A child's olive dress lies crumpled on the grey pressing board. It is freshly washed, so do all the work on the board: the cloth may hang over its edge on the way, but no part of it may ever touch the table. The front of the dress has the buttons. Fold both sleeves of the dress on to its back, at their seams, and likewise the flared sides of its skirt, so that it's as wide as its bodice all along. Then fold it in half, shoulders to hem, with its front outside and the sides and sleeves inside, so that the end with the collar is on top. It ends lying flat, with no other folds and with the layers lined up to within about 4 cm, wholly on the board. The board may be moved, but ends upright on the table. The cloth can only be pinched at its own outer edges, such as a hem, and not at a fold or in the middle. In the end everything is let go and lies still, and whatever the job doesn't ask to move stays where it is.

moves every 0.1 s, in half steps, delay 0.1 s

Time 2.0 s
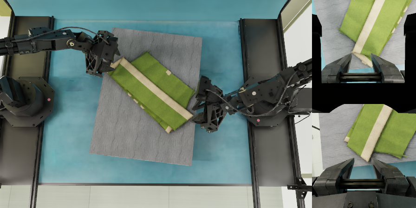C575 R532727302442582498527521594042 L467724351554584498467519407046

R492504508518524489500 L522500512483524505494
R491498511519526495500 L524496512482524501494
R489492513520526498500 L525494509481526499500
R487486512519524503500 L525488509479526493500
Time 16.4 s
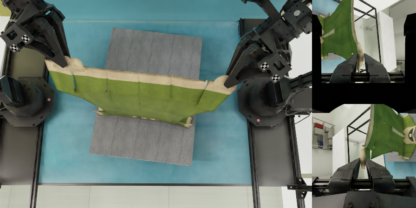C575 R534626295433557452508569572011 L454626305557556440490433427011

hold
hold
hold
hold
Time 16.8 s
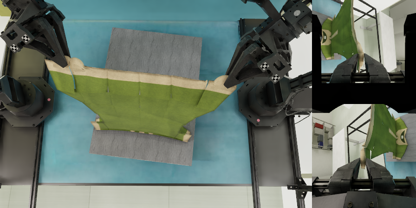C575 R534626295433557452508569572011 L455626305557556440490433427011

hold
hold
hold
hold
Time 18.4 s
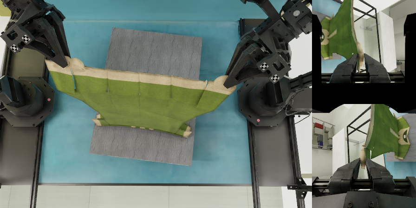C575 R534626295433557452508569572011 L454626305557556440490433427011

hold
hold
hold
hold
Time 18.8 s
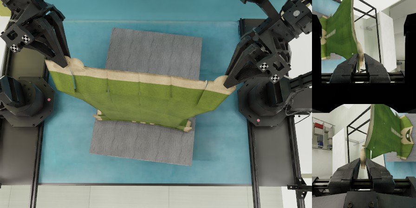C575 R534626295433557452508569572011 L454626305557556440490433427011

hold
hold
hold
hold
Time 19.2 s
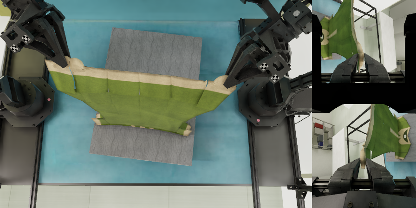C575 R534626295433557452508569572011 L454626305557556440490433427011

hold
hold
hold
hold
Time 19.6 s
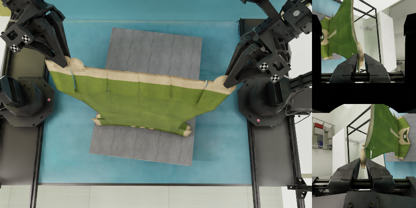C575 R534626295433557453508569572011 L454626305557556440490433427011

hold
hold
hold
hold
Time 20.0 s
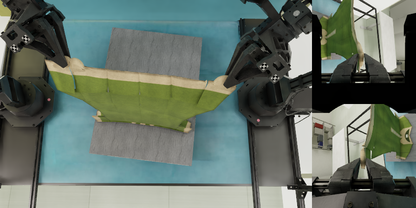C575 R534626295433557453508569572011 L454626305557556440490433427011

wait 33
R497482476492500500490 L497482476492500500490
R495466454486500502490 L495466454486500502490
R490444418476498505490 L490444418476502503490
R489430399469498507490 L488430397469502502490
R489436401471498506490 L489436401471502500490
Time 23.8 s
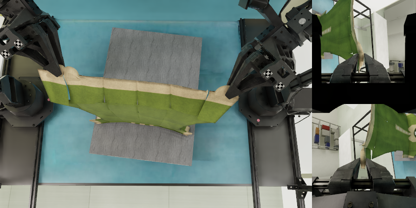C575 R533620285433552447508576564011 L453620296557551435493425435011

R491444415474500505490 L491446415475500499490
R490452428477502506490 L494454427477500500490
R489456430483502505490 L495458429484500500490
R490458426487500504490 L496462426487500499490
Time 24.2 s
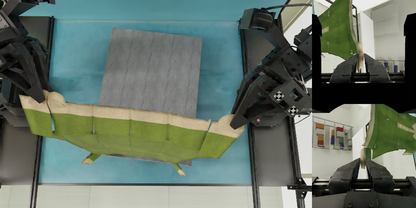C575 R531611268432541439506586550011 L451611279556540427494415448011

R493468446493500504490 L495472445493500498490
R499506473 L498506471495500497490
R500536494495502504490 L504538493
R505548524 L505552519
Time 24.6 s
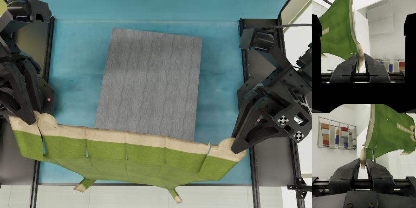C575 R529611260432538437506588547011 L450611272555537425493413452011

R511544547 L505554540
R512526573 L511536568
R510514587 L512520582
R508504573 L508508566
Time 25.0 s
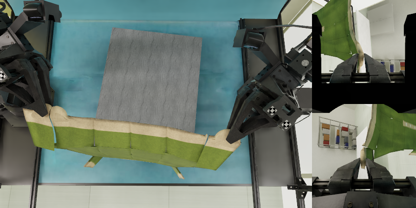C575 R531618269432537436504588546011 L452618281556536425492413451011

R509508570 L506512565
R514514571502500499490 L506518567
R511514570 L509518564
R511524568503502497490 L510528566503498503490
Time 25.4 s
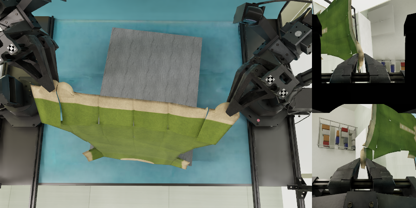C575 R532620282431537438504588547011 L452620292556536426492413451011

R513534567506500498490 L512538565505500503490
R511536563 L513540567505500503490
R509540564508502498490 L513548567507500502490
R509548562510500497490 L512554565509500502490
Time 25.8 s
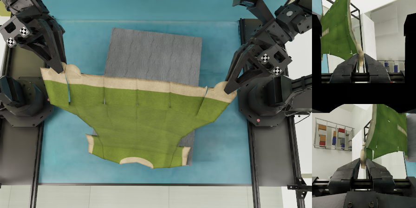C575 R533625292431540439504586551011 L454625301556540427492415447011

R511552561512500497490 L512556565511500501490
R509556564515502496490 L512560565515500502490
R509558562519500495490 L510562566519500501490
R510558559521500494490 L510564566521500500490
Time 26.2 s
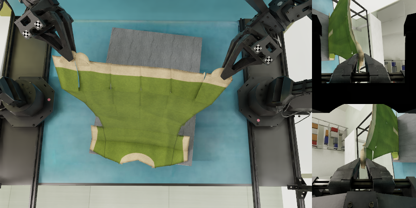C575 R535634303432546443505580559011 L455634312557546431490421440011

R508542543513500496490 L507546548515498502490
R508544543515502496490 L507548548515498502490
R508550550518500497490 L508556552519500501490
R508558558522502496490 L509564562521498500490
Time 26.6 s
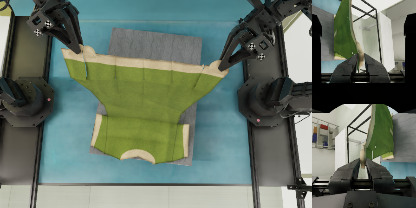C575 R536644312433554449505572570011 L457644322557554438489430429011

R507544546515502496490 L507548548513498501490
R507544546517502495490 L508546550516498500490
R506550550524500495490 L509552556523498500490
R506556559526502495490 L511560563527498499490
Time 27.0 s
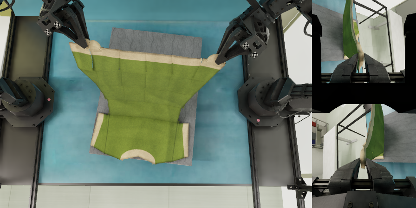C575 R537653320434562457507561579011 L458653331558561446488440421011

R505558563528502494490 L510562566529498498490
R506558565530502496490 L513562567529498498490
R506554559528504494490 L511556561527496499490
R505556557528504494490 L510560557527496499490
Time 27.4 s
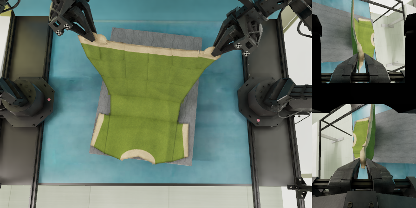C575 R537663331436570470508546588011 L460662341560568458487456411011

R505560555528502496490 L510566557527498499490
R504560553526502497490 L509564554527498499490
R503566549522504496490 L508570550523496500490
R502572545520504497490 L508576543519496501490
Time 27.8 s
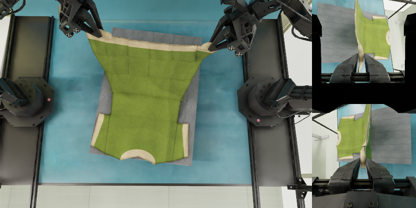C575 R538674340437576482509530595011 L462673350561573470486472405011

R501576541518502497490 L507578542518496499490
R502552531512504499490 L504556530512498499490
R502554529512504499490 L504556528510498499490
R502562531514502498490 L504566530512498499490
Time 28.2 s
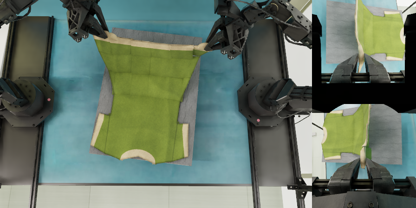C575 R537685345438578490509520597011 L463684355562575477485482403011

R501574535516502498490 L506578536516496500490
R503554526512502499490 L504558528511496501490
R502554529512504499490 L504558528511498501490
R503564534514504498490 L505566532514498498490
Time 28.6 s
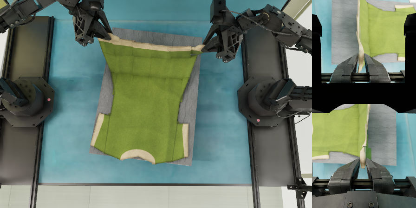C575 R537696349438579496509511599011 L465695360563576484486491401011

R503574539516504498490 L507578540516498498490
R502556531510504497490 L504556530510496499490
R503550539506502498490 L506550538506496500490
R504556551 L507552548
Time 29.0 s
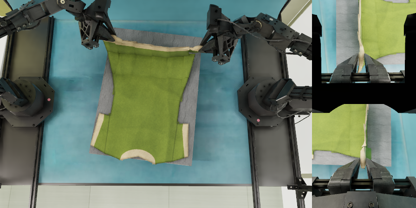C575 R537706355439579503508502600011 L466706365564576490485500401011

R507562562502504499490 L506560559502498499490
R504546545 L504544545
R505542546 L505540546
R504546553 L507546554
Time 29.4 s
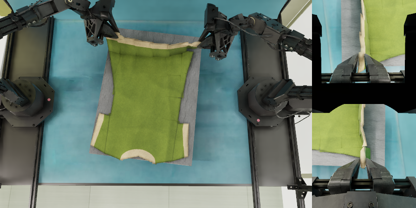C575 R537715363439579505507500600011 L468715373564577491484502401011

R508552566496504501490 L508548566
R508540550 L509530554
R505538540497504503490 L509526547
R503538532 L511526540
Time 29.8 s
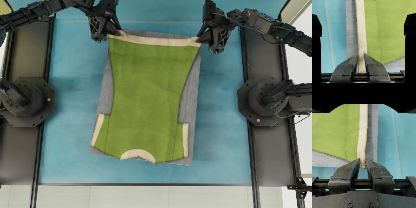C575 R538722373438579505507499600011 L468724381563577491485500401011

R505540532 L511526539
R504528522494504502490 L507514531
R502524516495502504490 L507510525
R501522512 L506508523
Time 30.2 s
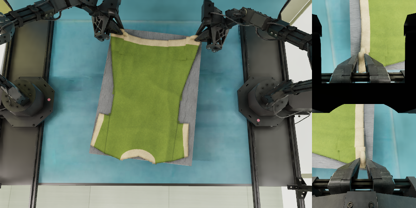C575 R538728377438578504506499600011 L470729385563577490485500401011

R504522513 L506508521
R504518513 L506506521
R505518509 L503504520
R504516507 L503504520
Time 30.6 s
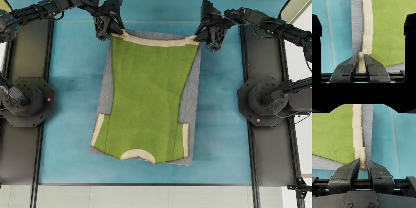C575 R538731379437578504506500600011 L470732387563577490485500401011

R505516509 L503502520
R503514510497502503490 L505500517
R504508505 L505496517
R505504503 L504492513
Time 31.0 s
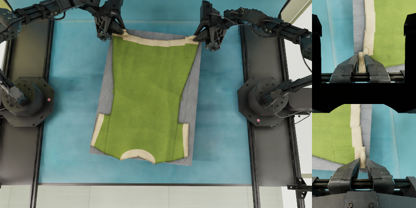C575 R538733380437577504505499600011 L471734388563577491485500401011

R504502501 L501492510
L501492510
L501492510
L501492510
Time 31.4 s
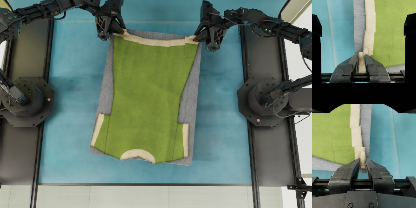C575 R538733380436577504506500600011 L471734388563577491485500401011

L500494508
L499496504
L499496502
L502496499
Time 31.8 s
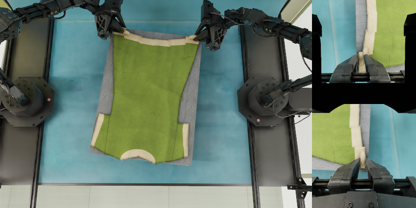C575 R538734380436577504507501600011 L471734389564577491486501401011

L502496501
hold
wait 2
R500498500500500500514 L499498498501500498514
R500496500500500500513 L500496500501500498514
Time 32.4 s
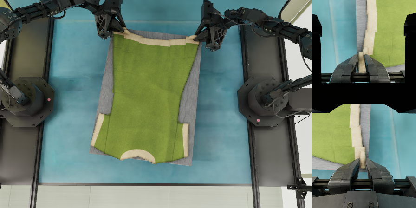C575 R538734380436577504507501600012 L471734390564576491486501401012

R500490500500500500520 L499492498500500500521
R500486500500500500511 L498488499500500500512
R509460502502500501506 L487462499500500500506
R516434504 L480436502
